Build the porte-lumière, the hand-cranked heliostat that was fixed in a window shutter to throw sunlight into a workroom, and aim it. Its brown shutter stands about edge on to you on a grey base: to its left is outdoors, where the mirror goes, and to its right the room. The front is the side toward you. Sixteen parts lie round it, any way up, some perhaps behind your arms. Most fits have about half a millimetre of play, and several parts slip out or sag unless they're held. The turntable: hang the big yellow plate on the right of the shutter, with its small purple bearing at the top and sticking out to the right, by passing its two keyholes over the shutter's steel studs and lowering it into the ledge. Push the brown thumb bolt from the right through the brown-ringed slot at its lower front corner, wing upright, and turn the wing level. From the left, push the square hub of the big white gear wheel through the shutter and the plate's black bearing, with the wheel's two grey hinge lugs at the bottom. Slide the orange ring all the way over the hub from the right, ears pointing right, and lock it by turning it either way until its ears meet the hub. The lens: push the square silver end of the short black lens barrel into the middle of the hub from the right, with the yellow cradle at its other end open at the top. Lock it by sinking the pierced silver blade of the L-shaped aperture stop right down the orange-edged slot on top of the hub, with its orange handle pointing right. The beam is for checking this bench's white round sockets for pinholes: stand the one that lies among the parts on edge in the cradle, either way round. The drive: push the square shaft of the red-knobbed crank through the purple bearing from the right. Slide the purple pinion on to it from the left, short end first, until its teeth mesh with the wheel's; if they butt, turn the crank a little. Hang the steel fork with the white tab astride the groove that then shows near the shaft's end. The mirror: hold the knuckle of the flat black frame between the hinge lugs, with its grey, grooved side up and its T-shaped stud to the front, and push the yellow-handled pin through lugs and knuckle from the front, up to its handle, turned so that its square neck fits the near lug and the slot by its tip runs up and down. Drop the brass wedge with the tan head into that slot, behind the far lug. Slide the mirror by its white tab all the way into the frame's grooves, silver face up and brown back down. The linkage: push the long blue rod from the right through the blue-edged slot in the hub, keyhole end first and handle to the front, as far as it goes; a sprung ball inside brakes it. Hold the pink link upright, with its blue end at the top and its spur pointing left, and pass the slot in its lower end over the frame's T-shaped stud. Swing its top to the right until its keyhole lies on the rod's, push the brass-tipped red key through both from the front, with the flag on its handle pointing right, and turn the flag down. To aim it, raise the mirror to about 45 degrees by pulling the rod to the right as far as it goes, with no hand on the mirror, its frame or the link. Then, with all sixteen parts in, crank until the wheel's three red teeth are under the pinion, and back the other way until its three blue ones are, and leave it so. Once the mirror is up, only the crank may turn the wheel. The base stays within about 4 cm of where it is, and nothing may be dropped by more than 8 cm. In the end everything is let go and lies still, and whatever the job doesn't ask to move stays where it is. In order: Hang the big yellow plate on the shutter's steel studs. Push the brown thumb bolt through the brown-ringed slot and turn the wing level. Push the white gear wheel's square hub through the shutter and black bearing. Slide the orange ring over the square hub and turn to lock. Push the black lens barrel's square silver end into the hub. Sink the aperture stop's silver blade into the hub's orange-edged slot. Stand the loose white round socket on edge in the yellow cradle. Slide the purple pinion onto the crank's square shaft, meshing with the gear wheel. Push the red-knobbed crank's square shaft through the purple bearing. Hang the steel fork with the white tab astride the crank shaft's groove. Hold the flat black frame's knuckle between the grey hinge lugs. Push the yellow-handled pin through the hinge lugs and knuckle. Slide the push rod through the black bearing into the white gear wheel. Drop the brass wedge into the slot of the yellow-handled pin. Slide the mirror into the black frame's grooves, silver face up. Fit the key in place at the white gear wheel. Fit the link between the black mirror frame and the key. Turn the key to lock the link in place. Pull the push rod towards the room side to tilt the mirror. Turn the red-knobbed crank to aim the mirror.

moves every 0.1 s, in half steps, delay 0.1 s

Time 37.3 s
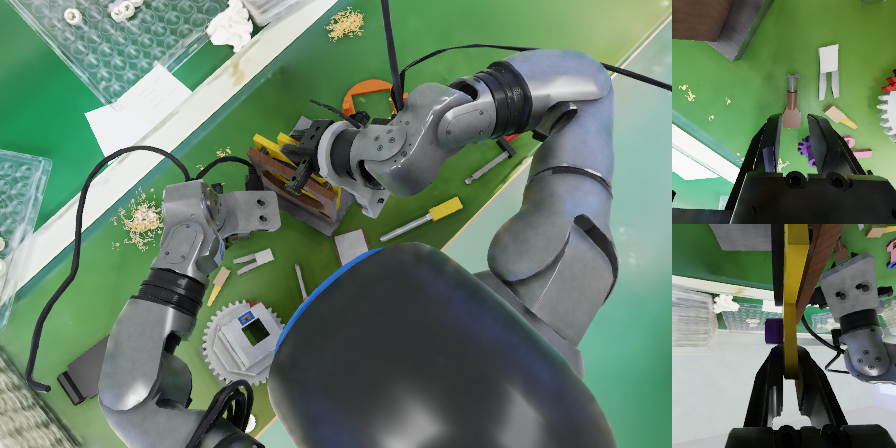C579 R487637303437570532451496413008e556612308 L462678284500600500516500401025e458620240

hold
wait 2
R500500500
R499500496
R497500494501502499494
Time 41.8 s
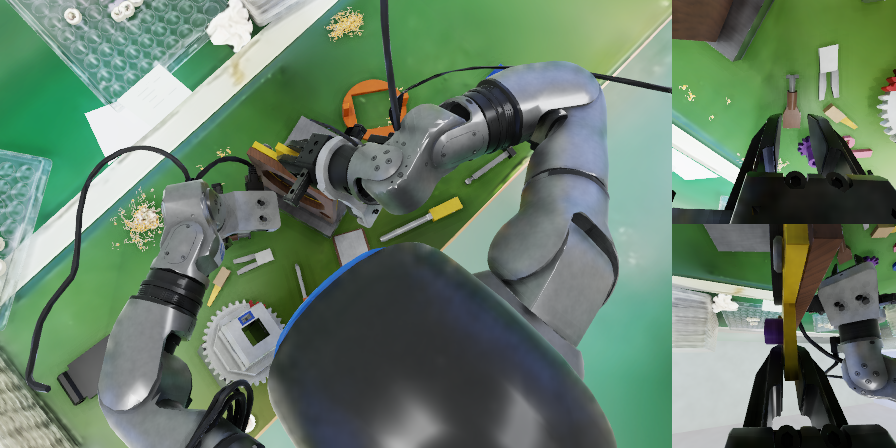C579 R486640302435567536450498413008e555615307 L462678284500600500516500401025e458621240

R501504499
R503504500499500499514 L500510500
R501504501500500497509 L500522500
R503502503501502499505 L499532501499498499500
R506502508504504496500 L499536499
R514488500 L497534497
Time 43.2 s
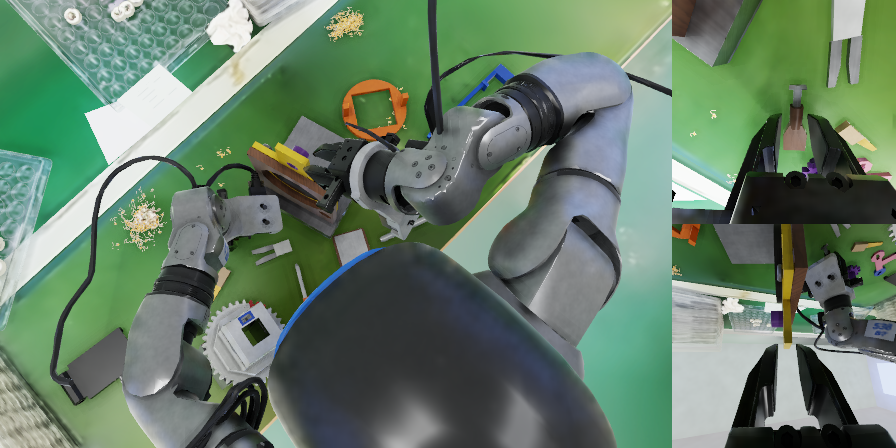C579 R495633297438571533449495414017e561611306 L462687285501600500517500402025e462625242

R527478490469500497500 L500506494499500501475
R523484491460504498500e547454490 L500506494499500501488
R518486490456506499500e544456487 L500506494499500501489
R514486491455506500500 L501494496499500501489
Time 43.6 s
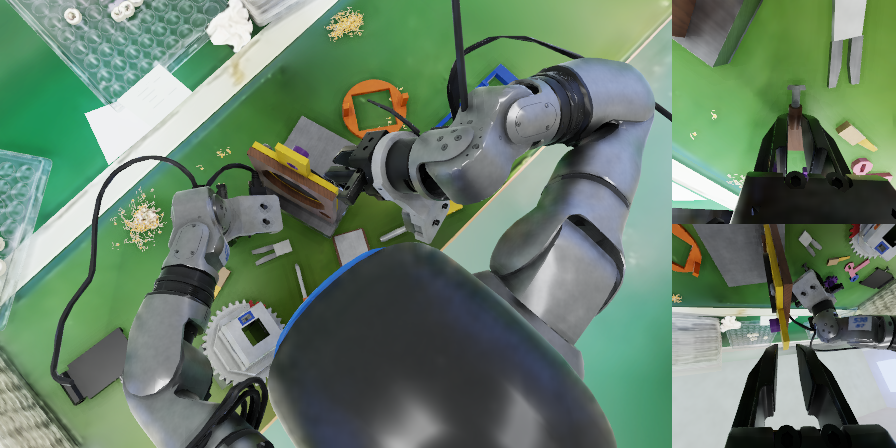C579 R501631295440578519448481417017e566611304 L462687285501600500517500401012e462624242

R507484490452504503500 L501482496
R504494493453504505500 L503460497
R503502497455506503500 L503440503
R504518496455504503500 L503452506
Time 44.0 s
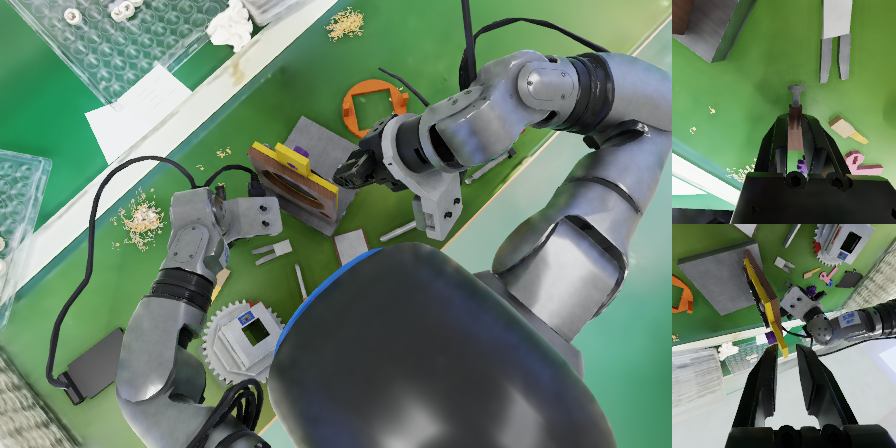C579 R503631293441581498446459427017e571609301 L462684284499600499517499401012e460623241

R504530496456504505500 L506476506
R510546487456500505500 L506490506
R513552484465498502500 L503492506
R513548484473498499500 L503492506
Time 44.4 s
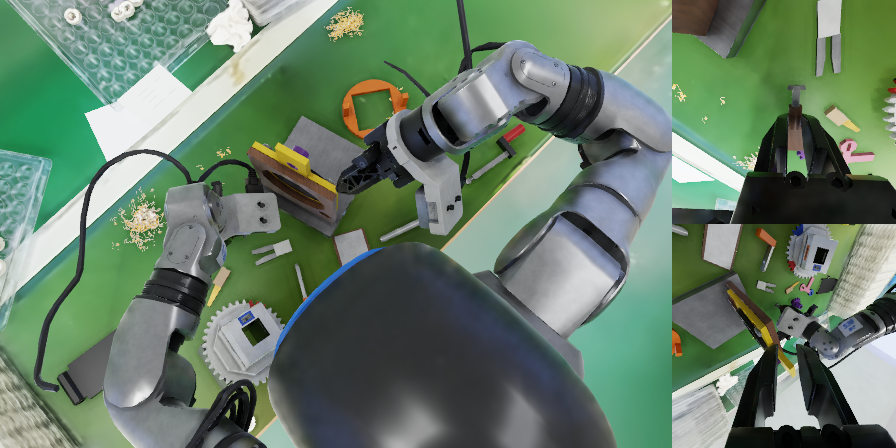C579 R504637291439576478446439442017e573616298 L462680284499600499517500401012e459621241

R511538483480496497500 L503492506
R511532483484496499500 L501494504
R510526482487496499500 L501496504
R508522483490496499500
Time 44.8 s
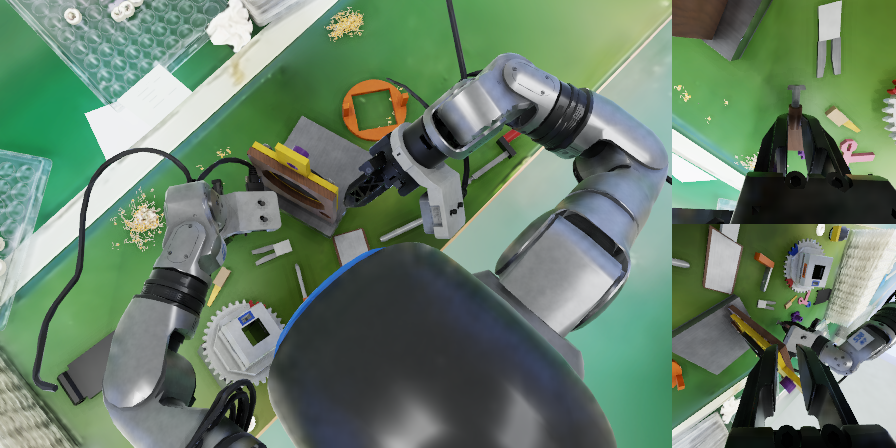C579 R506644288439573468446433449017e573621294 L462680284499600500517500401012e459621241

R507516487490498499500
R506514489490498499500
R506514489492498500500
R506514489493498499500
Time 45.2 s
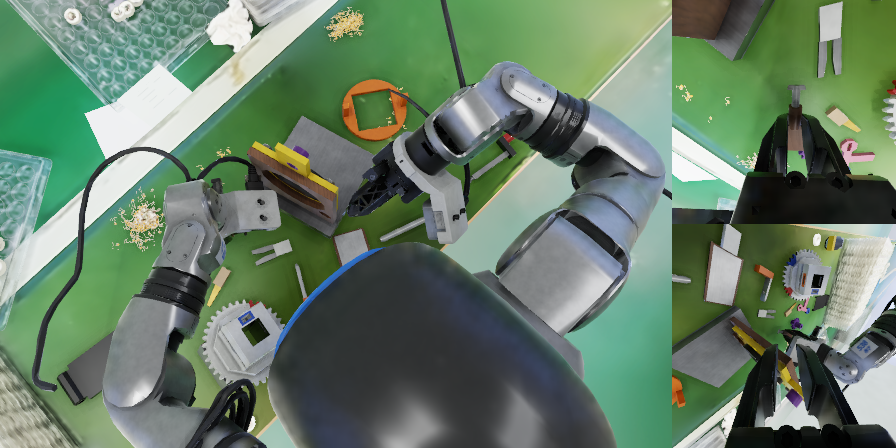C579 R507647286440571463447430452017e574623292 L462679285500600500517500401012e459621241

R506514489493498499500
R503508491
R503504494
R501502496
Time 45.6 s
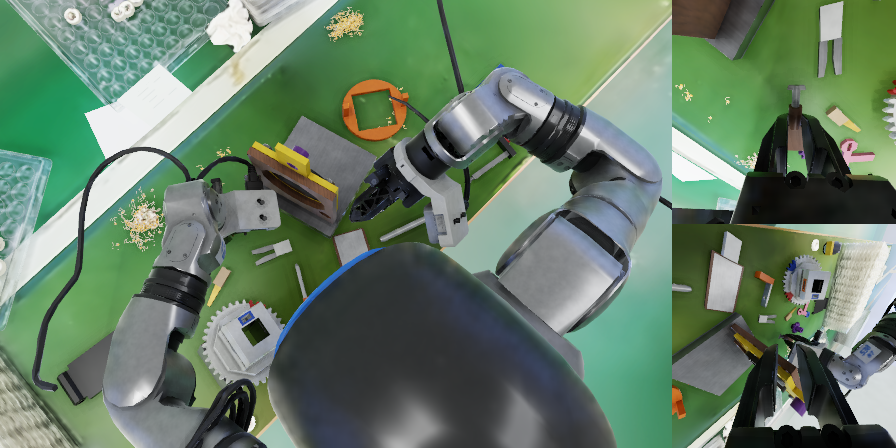C579 R507649285440570461447429454017e574624291 L462679285499600500517500402012e459621241

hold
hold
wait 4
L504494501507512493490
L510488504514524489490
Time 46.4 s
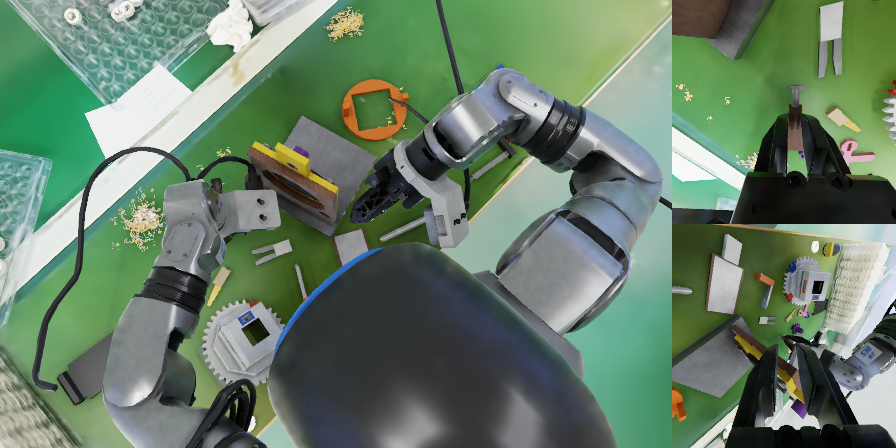C579 R508649284441570460447429454017e574624291 L462679285500600500517500401012e458621240

L518480507522534486490
L527478507525538486490
L530474507525540488490
L531472505525540488490
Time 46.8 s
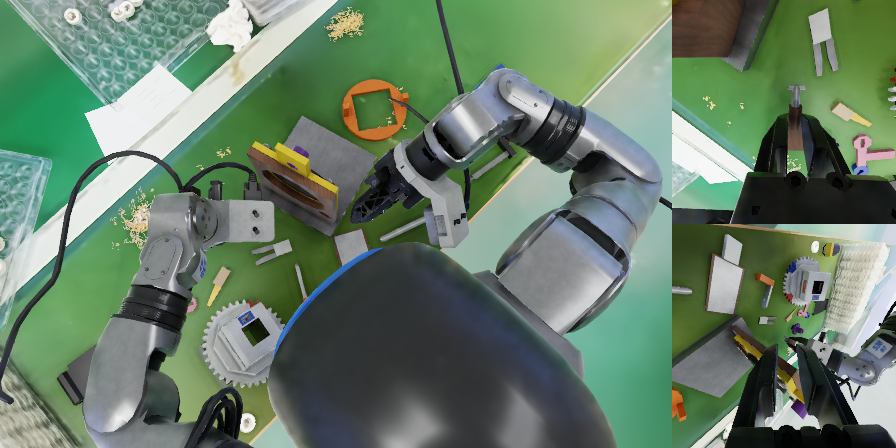C579 R508649284441570460447429454017e574624291 L463676285507599512500512401012e455619236

L531468503525540491490
L531468500527540493490
L535466498527540496490
L535466498527540496490
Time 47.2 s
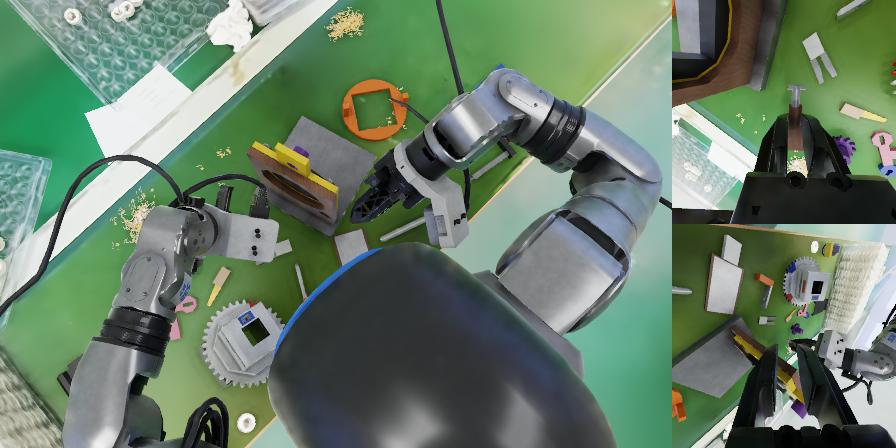C579 R508649284441570460447429454017e574624291 L467670286515596524479527406012e452617230

L538468495527540498490
L538468493525540500490
L541470490525542503490
L542472485525542503490
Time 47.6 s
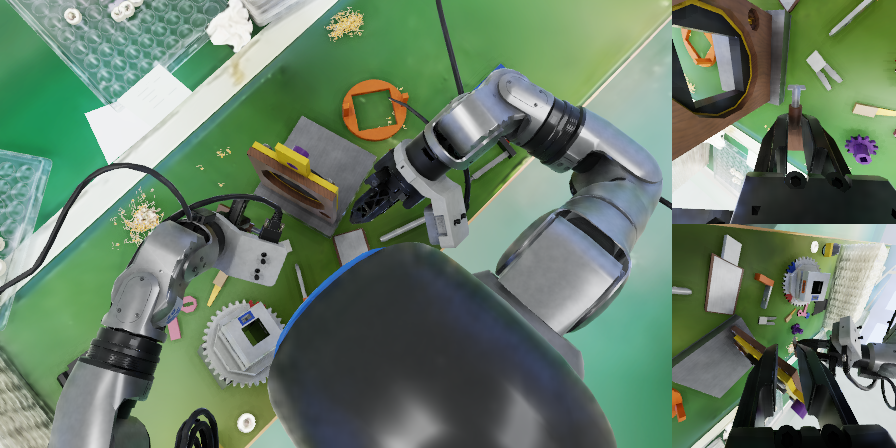C579 R508649284441570460447429454017e574624291 L473664285523591534458540418012e451615226

L545476483525542503490
L546478481523542503490
L551482480523542503490
L551484477521540504490
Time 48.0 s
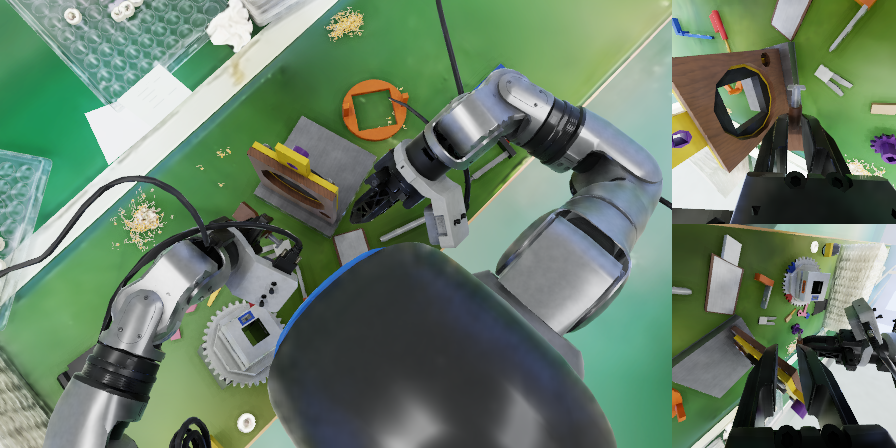C579 R508649284441570460447429454017e574624291 L480660283530587540440550438012e450614223

L552488475521540504490
L555490475521542504490
L556496474521542504490
L558498473521540504490e506522491
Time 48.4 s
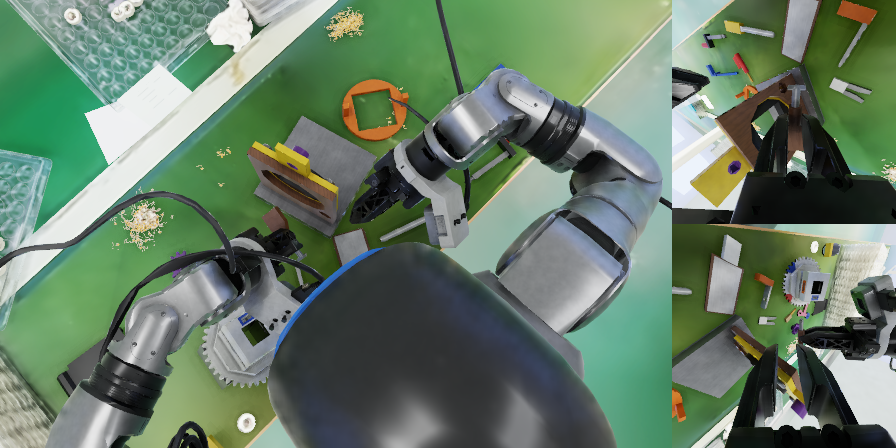C579 R508649284441570460447429454017e574624291 L489657280538582543425554462012e450614221

L558500475521538501490e507526493
L554500483521534501490
L544500487517526503490
L538502487513520501490
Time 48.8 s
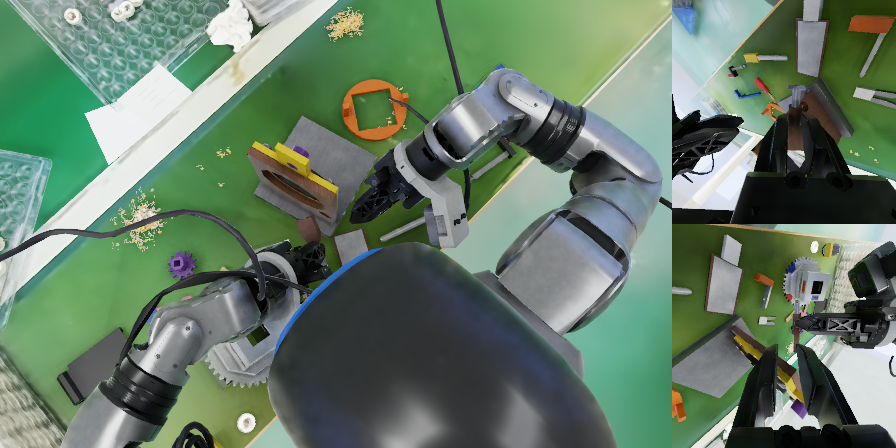C579 R508649284441570460447429454017e574624291 L497657277545577544419556485012e451617220

L534502488510516498490
L528504488508512497490
L525506488507512499490
L525506488506510497490
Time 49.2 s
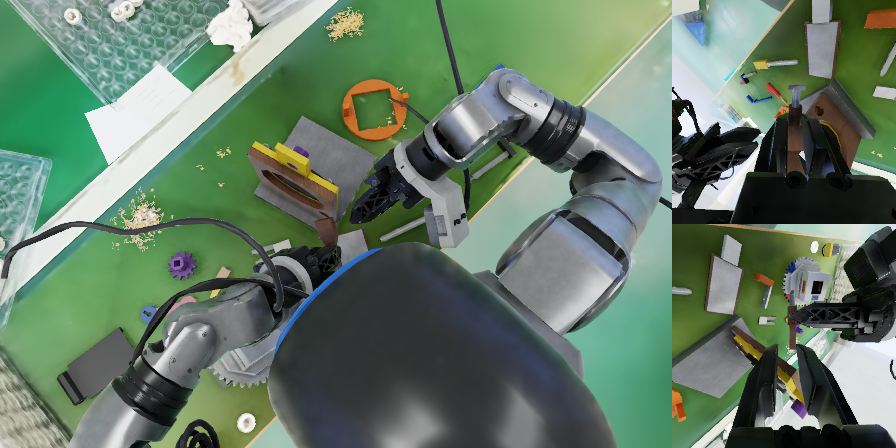C579 R508649284441570460447429454017e574624291 L502657276549574546417556496012e451619221

L525506488504510499490
L525506488504510499490
L520504489503508497490
L514504489
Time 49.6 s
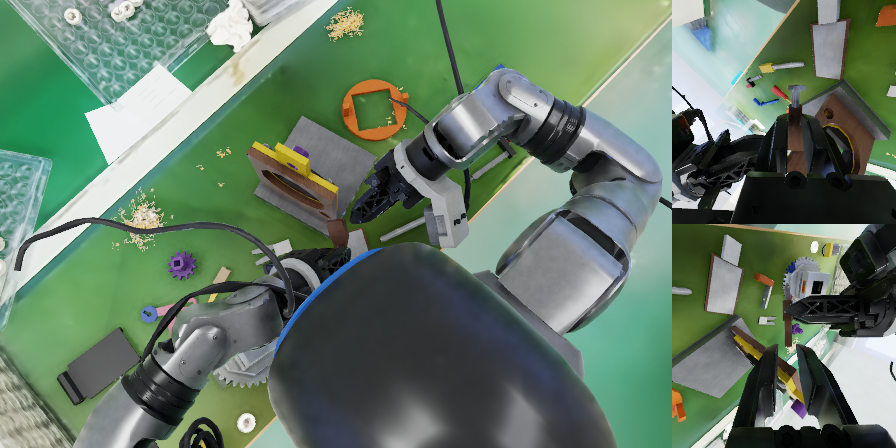C579 R508649284441570460447429454017e574624291 L505657276551573546417556503012e452621222

L510504490
L507506490
L507506490
L507506490
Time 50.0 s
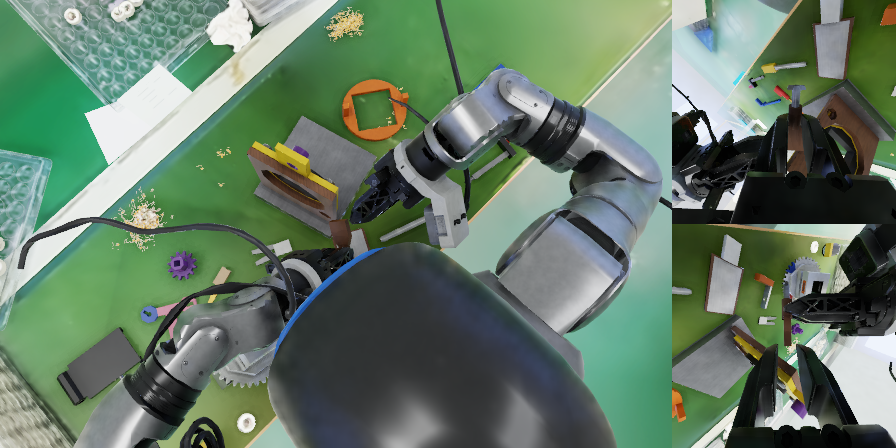C579 R508649284441570460447429454017e574624291 L506657276552572547418556504012e452621222

L506504491
L506502494
L503500497
hold
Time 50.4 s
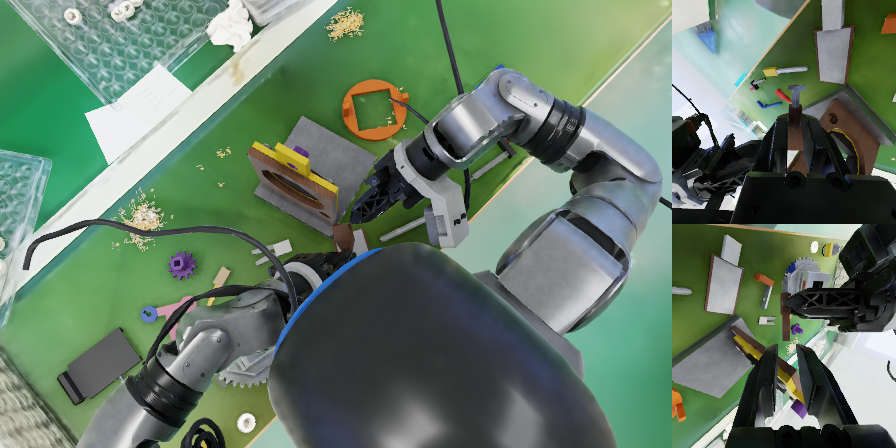C579 R508649284441570460447429454017e574625291 L506657275553572545418557504012e452621221

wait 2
R493508496
R486516492
R489516494
R490518499
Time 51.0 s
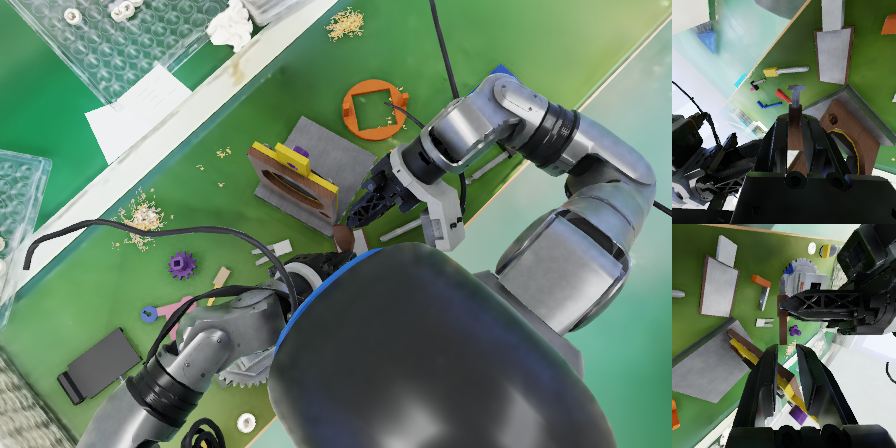C579 R506650283440569459448428455017e573626291 L506657275552572545418557504012e452621221

R490518499
R487518496503500497500
R493514499
R493514499
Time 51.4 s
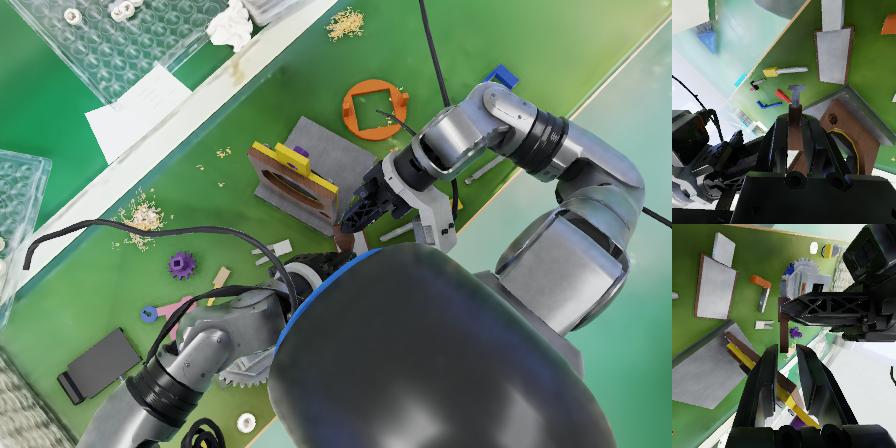C579 R505652282441569459448428454017e571628290 L506657275552572545418557504012e452621221

R490514499
R490514499
R493512501
R494510500
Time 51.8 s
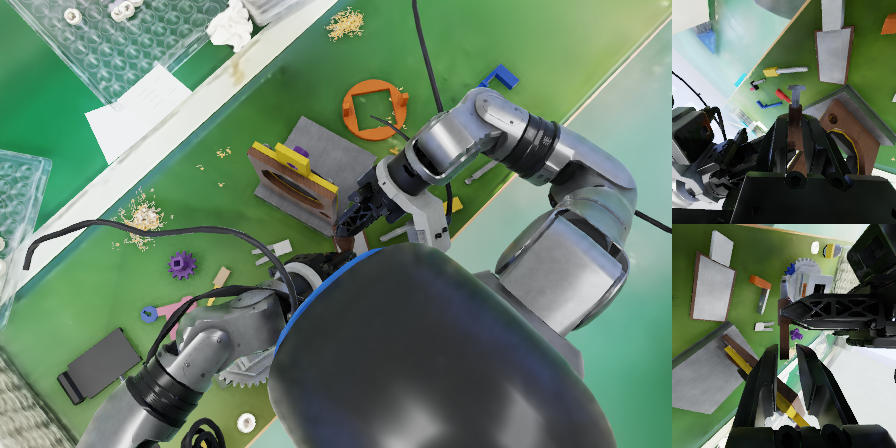C579 R503654281441569459448428454017e570629290 L506657275552572545418557504012e452621221

R496508501
R497506503
R497504503501500499484
R497504503501500499484
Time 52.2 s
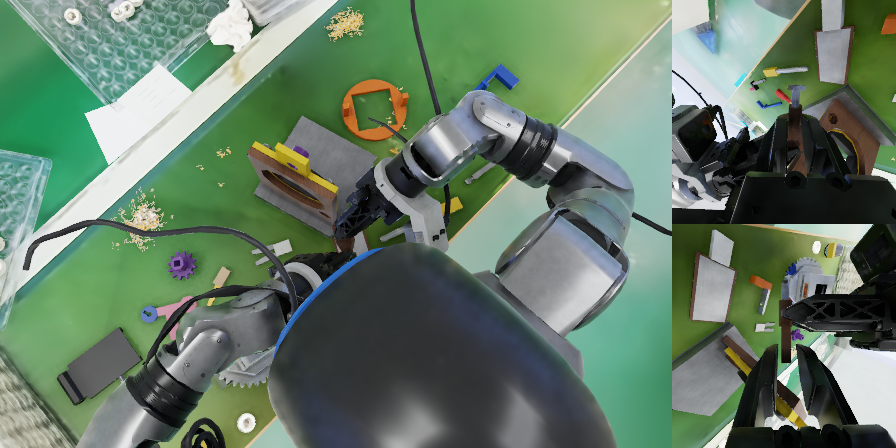C579 R503655281441570459447429454012e569630289 L506657275552572545418557504012e452621221

R497502500500500500494
R499500501500500500494
R499502501500500500494
hold
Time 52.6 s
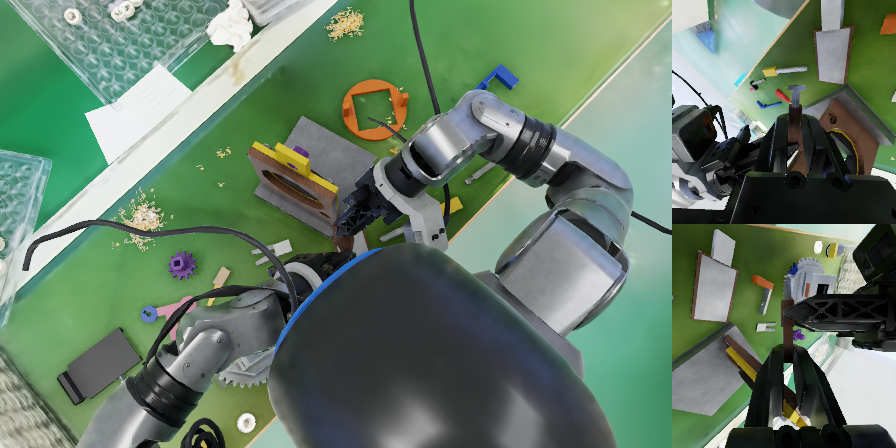C579 R503655281442570459447429454007e569630290 L506657275552572546418557504012e452621221

hold
hold
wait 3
L500500500500500500514
L501500499500500500509
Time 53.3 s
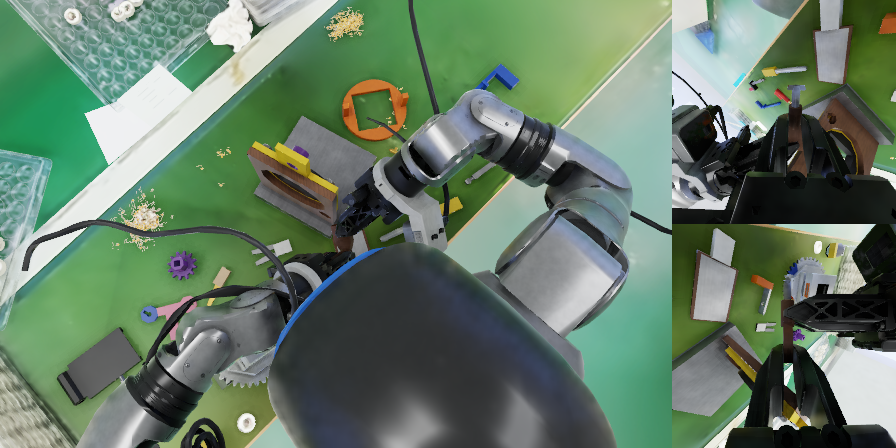C579 R503655281442570459447429454007e569630290 L506657275552572546418557504012e452621221

L500500500500500500506
hold
L496502501
L497502500
L493496496
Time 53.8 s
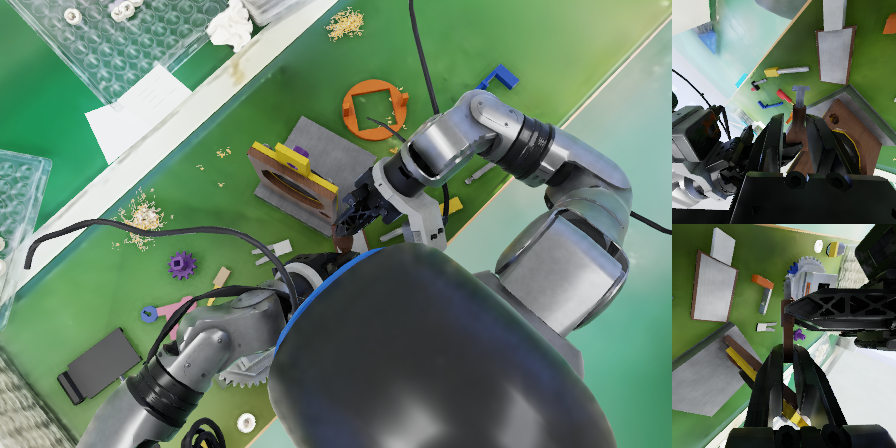C579 R503655281442570459447429454008e569630290 L507657275553572545418557505020e452621221

L490490493
L484476485
L483464480
L490472485
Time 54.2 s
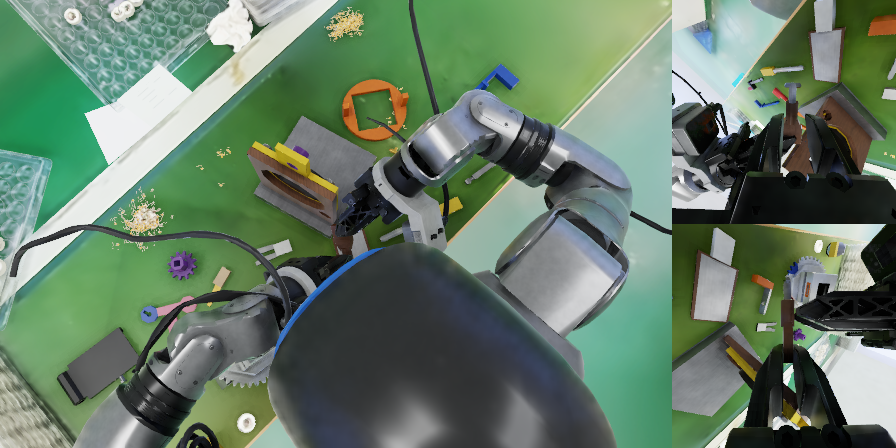C579 R503655281442570459447429454008e569630290 L504655273551573546417556503020e451619219

L501484493
L504494499
L503496500
L503496500
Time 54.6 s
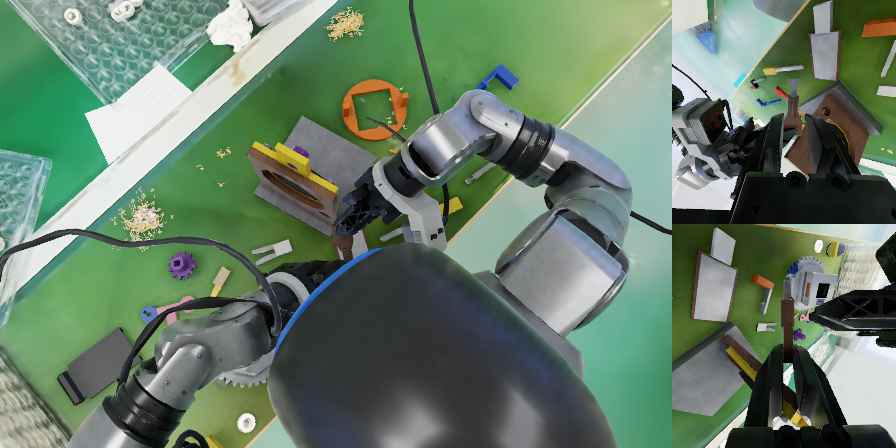C579 R503655281442570459447429454008e569630290 L503653272552573546417556504020e450617217

L501496501
hold
hold
hold
hold
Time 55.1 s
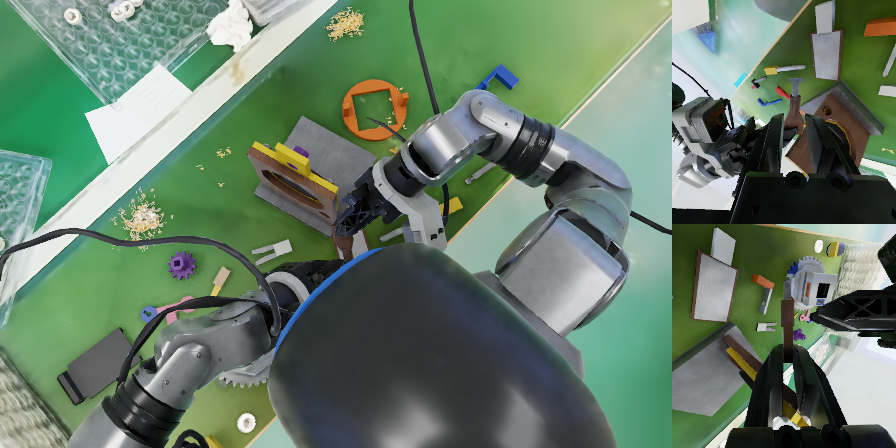C579 R503655281442570459447429454008e569630290 L503653272552572546418557504020e450616217

R511502503491502489494 L494478506500488489500
R526508505480502478494 L490456513498474479500
R530512515471508469494 L487440519497466472500
R528514522469512466494 L489440517495464470500
R524514532473520465494 L485442519494464469500
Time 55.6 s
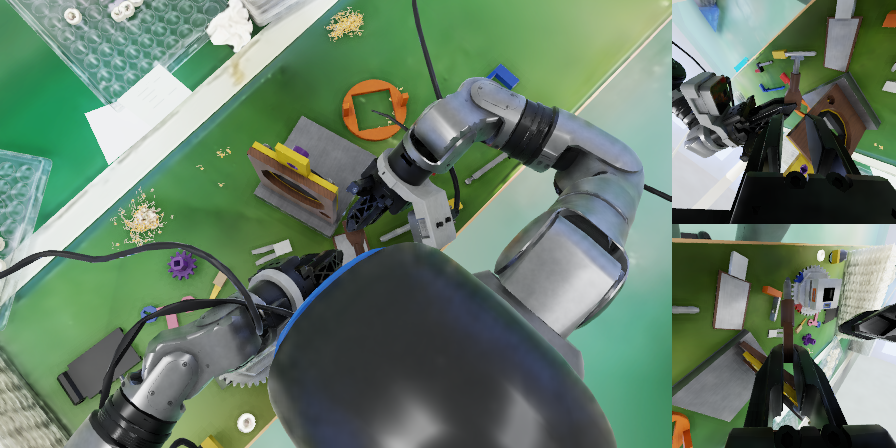C579 R507656283450573453437433462008e570625294 L501645274553567553425566492020e450614214

R523516539476524465494 L483444520497462469500
R520516545480528466494 L479448521497462469500
R516516549483530466494 L476450521495462470500
R515516551487532468494 L473454521495464470500
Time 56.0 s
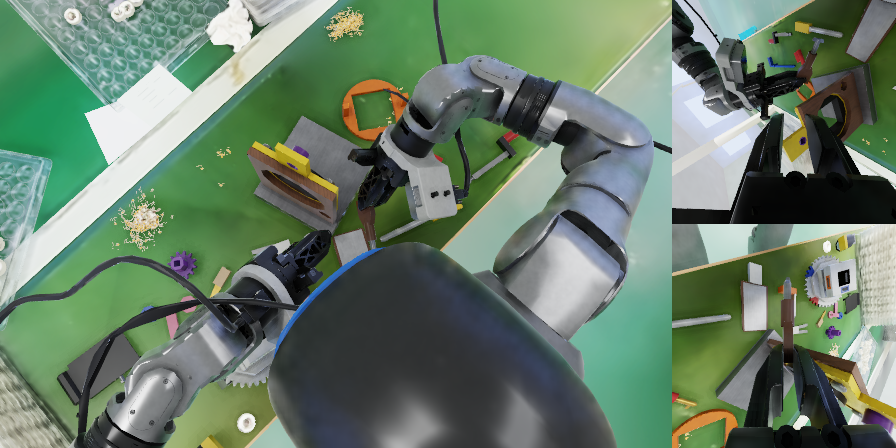C579 R511659291459577450420444479008e569620298 L498636278551558563442578476020e450612210

R515518554488534469494 L471458521495464470500
R515520554488536469494 L466462520495462470500
R512518554490538470494 L463464520495462470500
R510520552490538470494 L461468520495462470500e504506487
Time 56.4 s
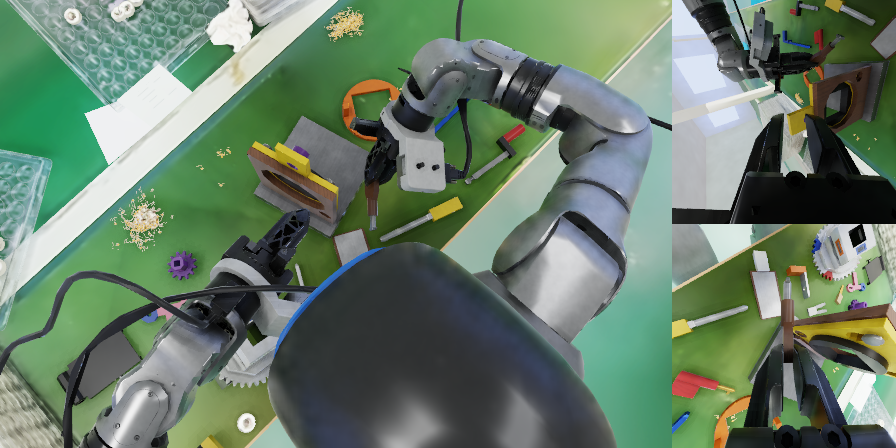C579 R513661299465580452409459500008e567618301 L493628281546551572463586463020e450610208

R509520551493538470494 L458470520495462470500e504508490
R506524548491538472494e483488514 L454474519495460470500
R503526542491538472494e480490514 L451476516496460473500
R499532535488538472494 L448484513494460472500
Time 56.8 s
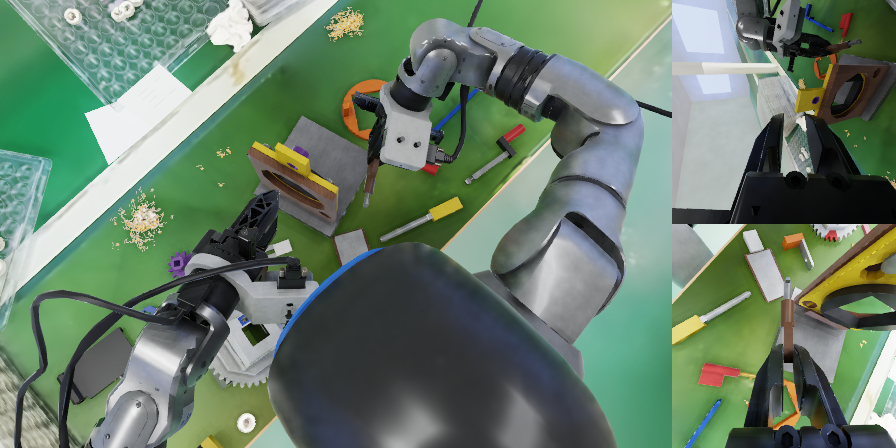C579 R514665307469584455405476521008e565617302 L486623284538545581489589455020e450611206

R495538528488540472494 L446486512494460472500
R487544516487538470494 L445492510494462472500
R483548511488536469494 L444494509494462475500
R483538500493524476494 L439500508493460473500
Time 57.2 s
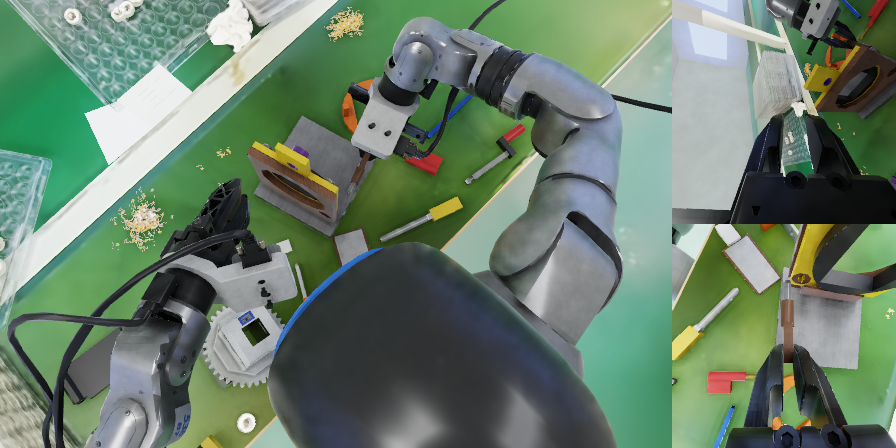C579 R511671310471584454410493543008e560619304 L478621286527543586515587452020e451610205

R487526493498514482494 L435502503493458473500
R496512496501506490494e493492507 L434508499493458473500
R496504499e496486507 L435510498493458473500
L432514495491458475500
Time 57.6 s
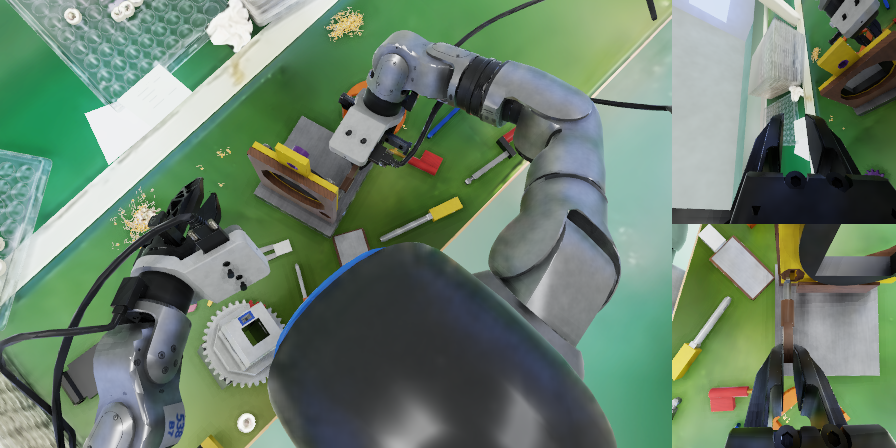C579 R510675308476586454413503550008e557620304 L469622287514543589540579455020e451611204

L432516492491460475500
R497498506 L435522486491460475500
R497498509 L435524484491460475500
R499500507 L438526478490460476500
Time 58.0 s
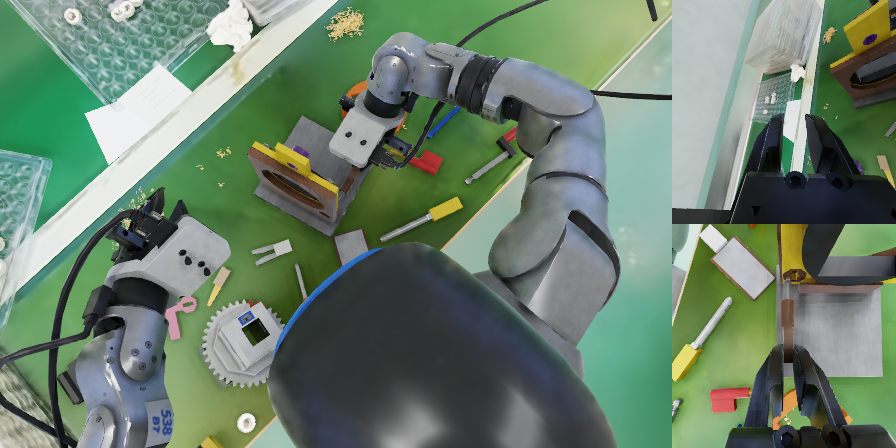C579 R510675308477586454413503550008e556619305 L459626285502548588563568462020e452612203

R500500506 L438528475488460475500
L442532471488460475500
L442534468488460475500
L444536462488462475500
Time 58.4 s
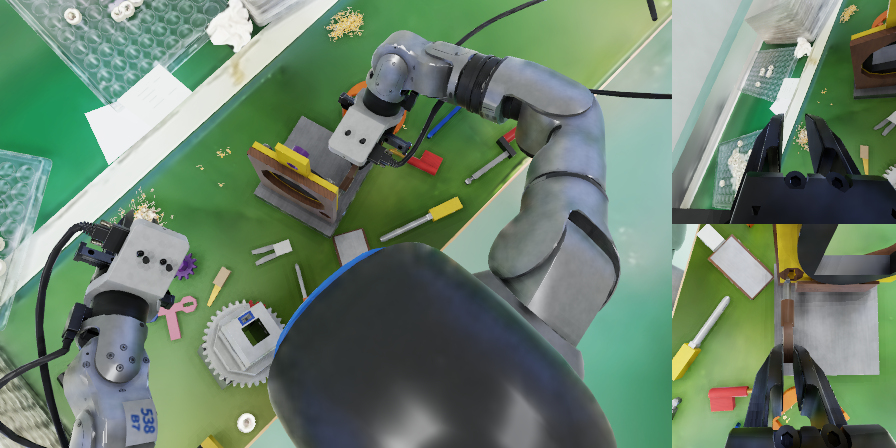C579 R509675308476586454414503550008e556619305 L450632280491555583580553474020e453614201

L447536459487462473500
L451538455487462473500
Re500488506 L454538452486462475500
Re500488506 L458540448486464475500
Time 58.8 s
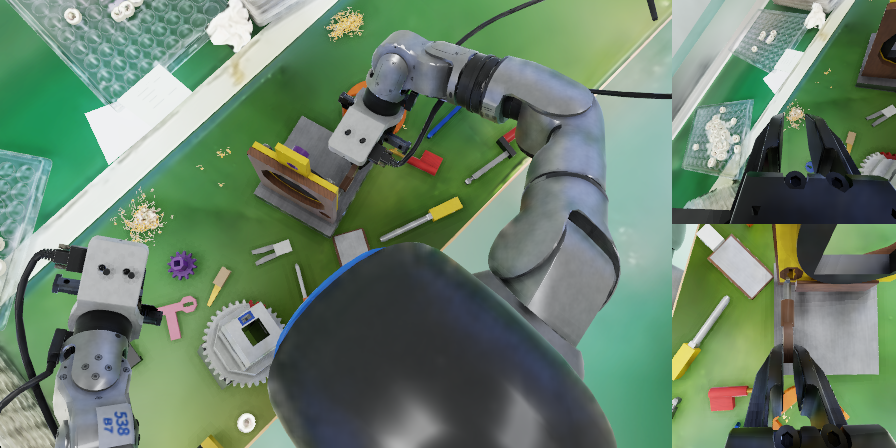C579 R509675309476586455414503550008e556619305 L443639273484564575593536489020e454616198

R499502496 L461538445487464473500e513520487
R499502493 L466538441487464473500e514520486
L468534438487464473500
L470530434487464473500
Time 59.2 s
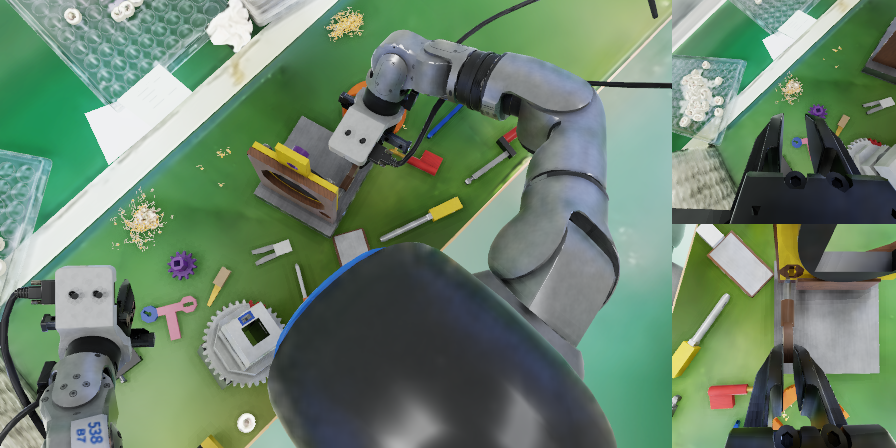C579 R510675309477586455413503550008e556618306 L438647264482573566598518506020e456619196

L474528435488464472500
L477522432488464472500
L480516432490464470500
L485508455493476482500
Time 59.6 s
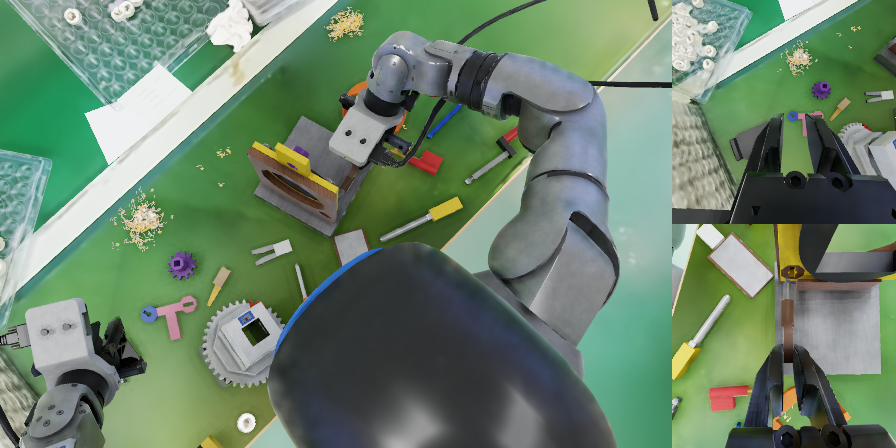C579 R510675309476586455414503550008e556618305 L435652253484581556597501526020e459620193

L485498461497478483500e505480480
L485494458498476484500e505472477
L485492461500476483500
L487482479504480487500
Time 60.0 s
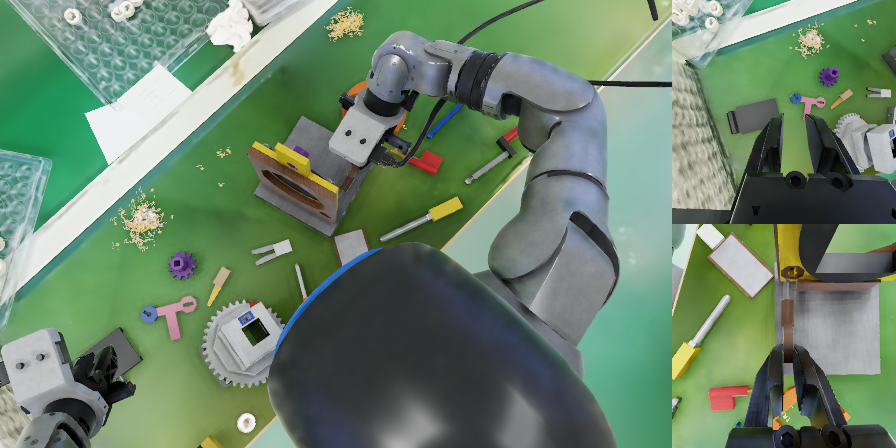C579 R510675309476586455414503550008e556618306 L434653245486584552592491539020e460618190

L486478483503484491500
L487480485501486493500e500470489
L487482487503488494500e500462486
L489482492503488494500
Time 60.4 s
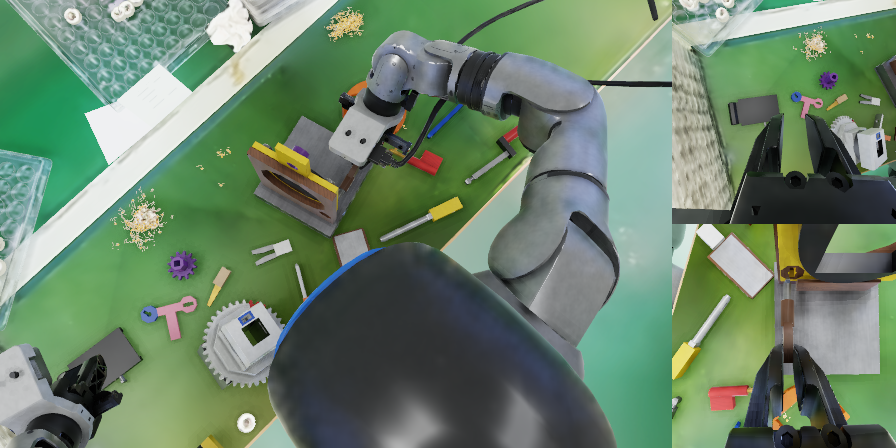C579 R510675309476586455414503550008e556618306 L432650243486584552587485547020e460615189

L491486494504490493500
L490484490503490494500
L490486490501492499500e503476491
L491492492500494500500e501478493
